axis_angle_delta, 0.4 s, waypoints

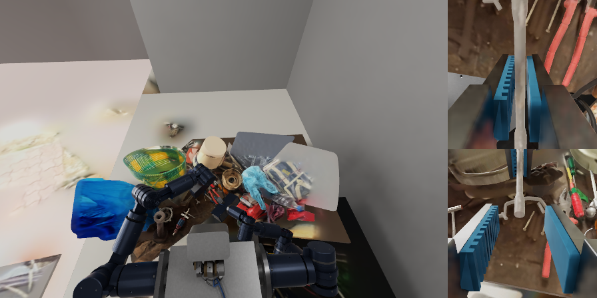R 390 8 190, 59 58 -57, 70 -71 0, 29. L 448 69 168, 1 -1 -100, 71 -71 1, 8. Camera -41 -35 1249, 62 -3 -79, -5 -100 0

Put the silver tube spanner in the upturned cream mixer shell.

right position: 2.1 2.2 -1.6; rotation: 0.09 -0.53 0.84 0.8; gripper: 2.8
left gripper: 0.0
